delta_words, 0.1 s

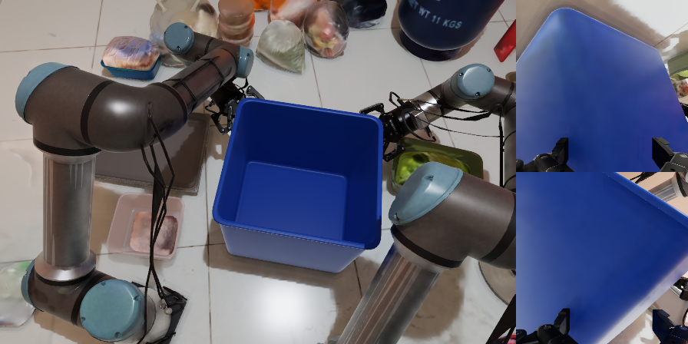R 272 832 505, -86 40 -33, -50 -51 70, 88. L 2 841 555, 62 23 -75, 78 -25 57, 88. Camera 1016, 1 89 45, 100 -1 0

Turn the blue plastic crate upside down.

R left 5 up 13 tipaway 2 close 1 L right 4 up 12 tipaway 2
